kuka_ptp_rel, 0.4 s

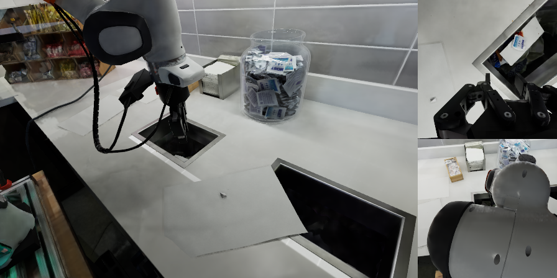R joints 0 5 -20 -137 4 143 19, 470 -172 73, 1 1 -100, 68 73 1, 48. Camera 224 -575 404, 51 61 -61, 71 -70 -11

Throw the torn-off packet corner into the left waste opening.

PTP_REL {A1 -3.56, A2 1.31, A3 -1.55, A4 1.04, A5 1.43, A6 0.20, A7 -10.91}
GRIP(43.9)
